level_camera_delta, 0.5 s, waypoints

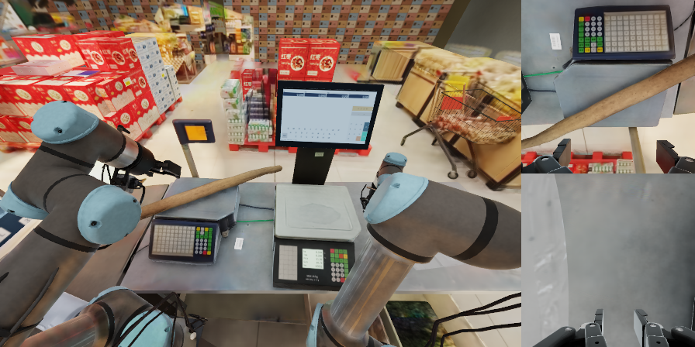R 529 773 549, 0 100 -10, -100 0 -4, 36. L -306 413 440, 8 86 50, -99 2 12, 87. Camera 847, 0 68 73, 100 1 0

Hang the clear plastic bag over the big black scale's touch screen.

R576533475499496500499 L500500500500500500501
